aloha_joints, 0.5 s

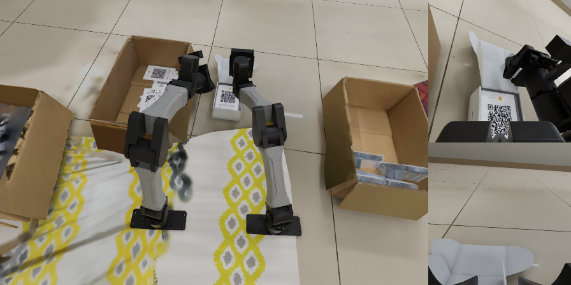R joints 14 145 116 17 20 1, 692 -91 107, 98 -10 -19, -9 -99 6, 54. L joints -12 109 86 -9 15 -26, 505 34 165, 74 -43 -51, -15 -85 50, 0. Camera -147 22 878, 48 0 -88, 4 -100 2
[-0.218, 1.901, 1.498, -0.153, 0.265, -0.460, 0.00, 0.253, 2.526, 2.025, 0.302, 0.348, 0.013, 0.74]

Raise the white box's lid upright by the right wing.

[-0.255, 2.011, 1.562, -0.134, 0.227, -0.491, 0.00, 0.242, 2.539, 2.024, 0.304, 0.335, -0.003, 0.75]
